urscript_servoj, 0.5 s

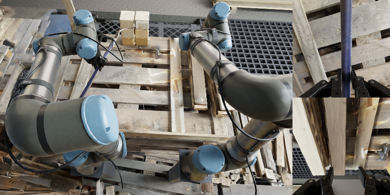R joints -77 -101 -100 -47 83 191, 657 -298 250, 38 -2 -93, 0 100 -2, 57. L joints -75 -84 -112 -75 92 30, 446 270 222, -1 0 -100, -25 -97 0, 22. Camera -141 -6 988, 48 0 -88, 5 -100 2
servoj([-1.3451, -1.7564, -1.7520, -0.8118, 1.4495, 3.3405]) # right
rq_move(88) # right
servoj([-1.3038, -1.4707, -1.9580, -1.3121, 1.5981, 0.5231]) # left
rq_move(190) # left

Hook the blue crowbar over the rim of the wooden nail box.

rq_move(87) # right
servoj([-0.9440, -1.3694, -1.8949, -1.5336, 1.5937, 0.3282]) # left
rq_move(255) # left
